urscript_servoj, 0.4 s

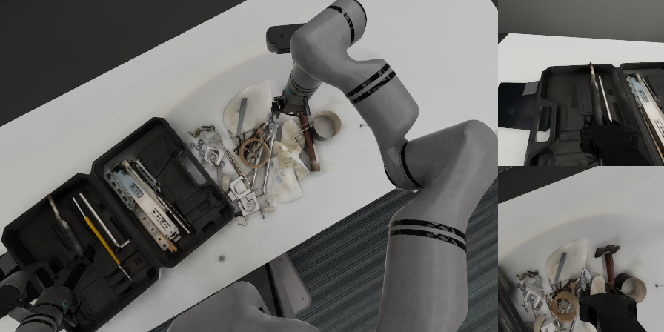R joints 40 74 -102 -64 -114 -96 210, 359 -377 105, 0 0 -100, -36 -93 0, 43. L joints -5 -90 115 133 156 92 -233, 292 264 83, 44 3 -90, 8 -100 0, 26. Camera 246 -192 706, 6 -5 -100, -49 -87 1
servoj([0.6942, 1.2915, -1.7761, -1.1130, -1.9939, -1.6778, 3.6665]) # right
rq_move(84) # right
servoj([-0.0944, -1.5652, 2.0029, 2.3141, 2.7305, 1.5989, -4.0704]) # left
rq_move(153) # left

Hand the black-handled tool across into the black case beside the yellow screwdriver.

servoj([0.6452, 1.2586, -1.7690, -1.0063, -1.9855, -1.6102, 3.4835]) # right
servoj([0.0514, -1.5802, 2.1038, 2.2685, 2.8624, 1.4365, -4.0415]) # left
rq_move(255) # left
